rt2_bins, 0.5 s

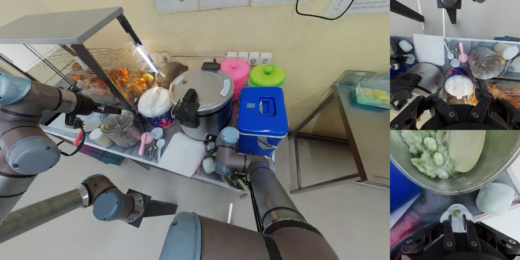R 453 -95 63, 18 21 -96, -75 66 1, 31. L 372 378 432, 50 2 -87, -3 100 0, 88. Camera 122 -164 847, 47 27 -84, 29 -95 -14

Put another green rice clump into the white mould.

0 122 124 148 126 121 128 161 128 128 128 128 128 128 0
